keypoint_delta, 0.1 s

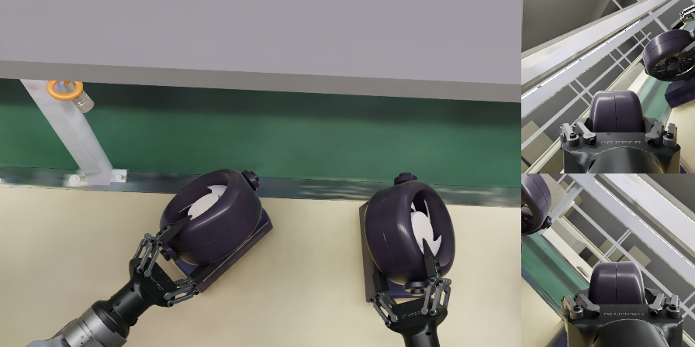R 213 969 244, -15 -1 99, 72 -69 10, 81. L -88 964 264, 72 -2 69, 51 68 -52, 79. Camera 1151, 0 93 36, 100 0 0

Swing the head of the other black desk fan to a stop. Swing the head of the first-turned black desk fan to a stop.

R506499500522462503478534496 L496498503483467516519540482
